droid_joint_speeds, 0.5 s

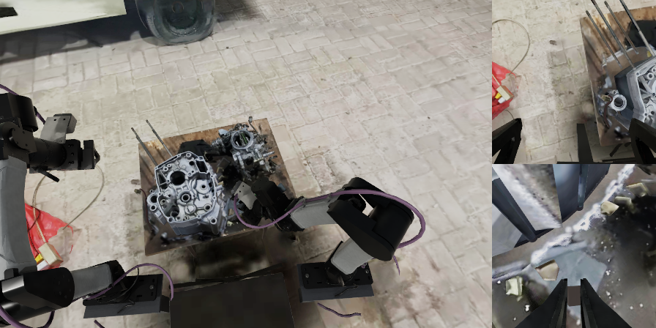R joints 45 91 25 22 -8 -8, 231 -43 36, 40 60 -69, 84 -55 1, 11. L joints 14 74 91 -80 6 11, 271 360 303, 46 1 -89, 2 -100 0, 90. Camera -118 -36 872, 52 -4 -85, -7 -100 0

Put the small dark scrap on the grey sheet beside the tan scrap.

[0.01, 0.01, -0.01, 0.02, 0.02, 0.00, 0.91, 0.00, 0.00, 0.00, 0.00, 0.00, 0.00, 0.00]
